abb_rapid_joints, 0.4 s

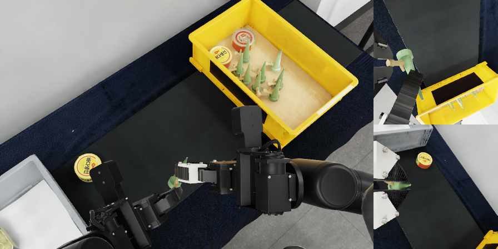R joints -4 -13 41 -121 -77 14 -79, 445 20 215, 60 13 -79, -38 -82 -43, 13. L joints -22 36 -28 -95 74 67 -1, 418 69 201, 18 -68 -71, -39 -71 59, 12. Camera 172 233 1117, 35 -29 -89, -64 -77 0
T_ROB_R: MoveAbsJ [-4.1,-13.2,41.4,-121.4,-77.5,13.7,-78.8], vmax, fine, tool0;
T_ROB_R: g_MoveTo 13.3;
T_ROB_L: MoveAbsJ [-22.3,35.7,-28.5,-94.9,73.9,67.0,-1.1], vmax, fine, tool0;
T_ROB_L: g_MoveTo 11.5;

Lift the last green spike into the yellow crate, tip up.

T_ROB_R: g_MoveTo 0.0;
T_ROB_L: MoveAbsJ [-22.3,35.7,-28.6,-94.9,73.3,66.6,-1.4], vmax, fine, tool0;
T_ROB_L: g_MoveTo 27.2;
